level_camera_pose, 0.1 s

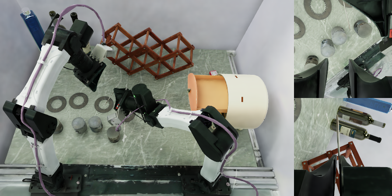R -103 779 501, -84 36 42, -37 -93 5, 2. L -183 680 467, 32 94 12, 72 -16 -67, 32. Camera 944, 4 85 52, 100 -4 0
R474695375416536542463407505002 L454670367532594512572484433032

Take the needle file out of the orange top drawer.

R471686375413526542470405496000 L460676366528596507585479452032
